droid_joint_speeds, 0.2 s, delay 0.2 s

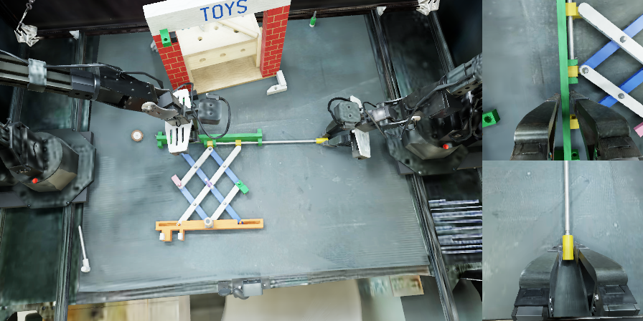R joints -7 -9 81 -5 -27 2, 19 -218 13, 3 70 -71, 100 -4 0, 12. L joints 9 4 39 -8 28 18, 48 108 35, -2 -34 -94, -100 6 0, 9. Camera -290 14 818, 32 -2 -95, -8 -100 -1

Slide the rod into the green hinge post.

[-0.02, -0.11, 0.10, -0.03, 0.03, 0.01, 0.91, -0.01, -0.01, 0.00, 0.00, 0.01, -0.01, 1.00]
